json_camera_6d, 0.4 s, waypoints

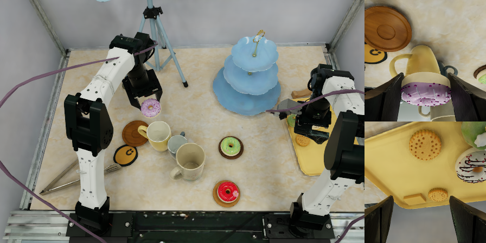R 451 33 983, 8 54 84, 27 -82 50, 75. L -112 -57 1005, 11 46 88, 92 -38 9, 59. Camera 979, -4 -49 -87
{"right": {"position": [0.451, 0.033, 0.983], "rotation": [-0.958, -0.190, 0.214, 0.274, -0.820, 0.502], "gripper": 0.075}, "left": {"position": [-0.112, -0.057, 1.005], "rotation": [-0.376, -0.798, 0.470, 0.920, -0.383, 0.085], "gripper": 0.059}}

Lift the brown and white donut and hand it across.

{"right": {"position": [0.443, 0.022, 0.983], "rotation": [-0.537, -0.710, 0.455, 0.842, -0.481, 0.243], "gripper": 0.076}, "left": {"position": [-0.171, -0.060, 1.024], "rotation": [-0.452, -0.738, 0.501, 0.886, -0.439, 0.152], "gripper": 0.057}}
